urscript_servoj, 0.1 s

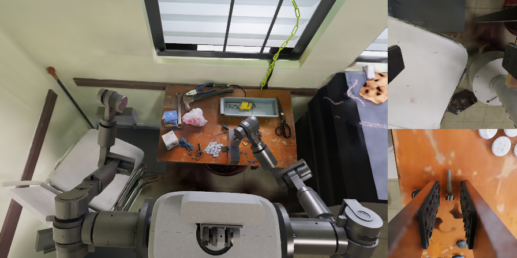R joints 136 -91 -126 -80 28 117 -51, 387 -131 16, -1 0 -100, 100 5 -1, 18. L joints -120 -88 104 -109 -12 136 -21, 482 424 149, 2 0 -100, 1 -100 0, 94. Camera 14 54 1251, 39 1 -92, 4 -100 0
servoj([2.3718, -1.5965, -2.2063, -1.3881, 0.4904, 2.0431, -0.8911]) # right
rq_move(205) # right
servoj([-2.0875, -1.5372, 1.8173, -1.9025, -0.2052, 2.3671, -0.3640]) # left
rq_move(0) # left

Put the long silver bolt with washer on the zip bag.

rq_move(220) # right
servoj([-2.0928, -1.5360, 1.8162, -1.8953, -0.2064, 2.3651, -0.3632]) # left
